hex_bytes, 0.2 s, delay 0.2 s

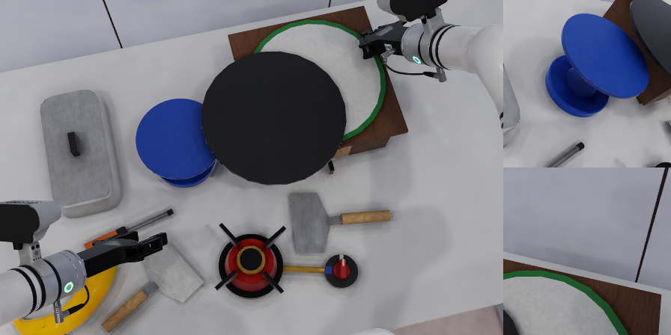R 186 892 536, -35 77 53, 84 1 55, 0. L -157 907 203, 53 72 45, 84 -52 -16, 51. Camera 1024, 0 94 33, 100 0 0

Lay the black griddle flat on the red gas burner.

7F77EC80C800800800FFF86C89D88C7258BC6A529C
